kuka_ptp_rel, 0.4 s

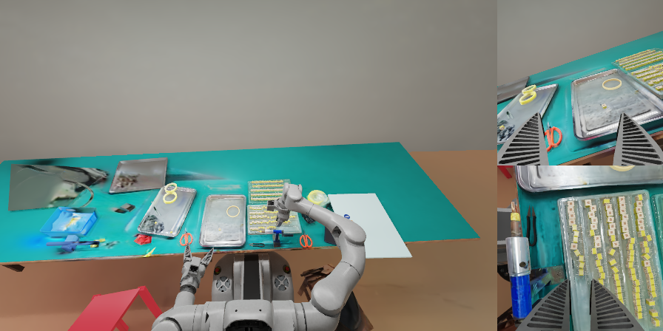R joints -8 -48 -80 -104 4 -60 78, 532 -166 89, 5 12 -99, 99 -12 3, 31. L joints 168 44 -23 -166 -26 20 34, 360 259 165, 93 0 -38, -12 -95 -29, 119. Camera -109 -16 1240, 70 1 -71, -1 -100 -3

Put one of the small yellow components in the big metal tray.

R: PTP_REL {A1 4.30, A2 6.81, A3 -7.89, A4 7.82, A5 1.93, A6 0.34, A7 -0.09}
R: GRIP(31.3)
L: GRIP(119.1)
